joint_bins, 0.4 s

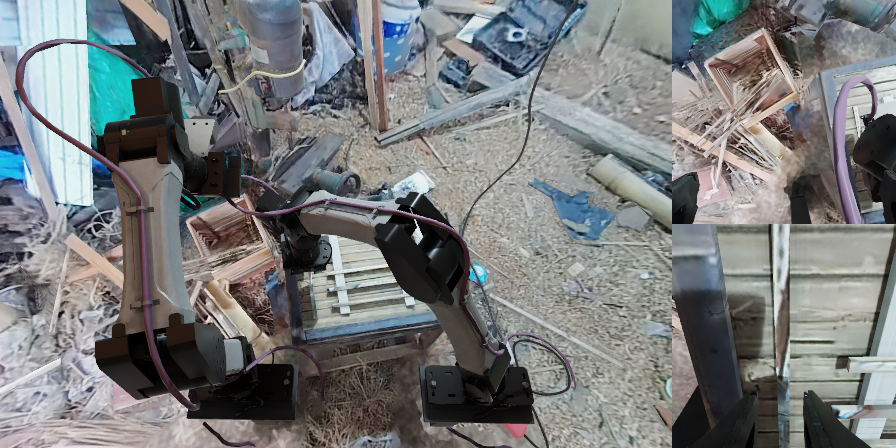R joints 55 125 95 -59 0 45, 238 111 52, 0 1 -100, 17 -99 -1, 22. L joints 12 75 91 -79 6 11, 279 271 315, 46 -1 -89, -1 -100 0, 90. Camera -152 38 869, 53 1 -85, 1 -100 -1

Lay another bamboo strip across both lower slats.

128 132 120 140 128 128 64 128 128 128 128 128 128 255
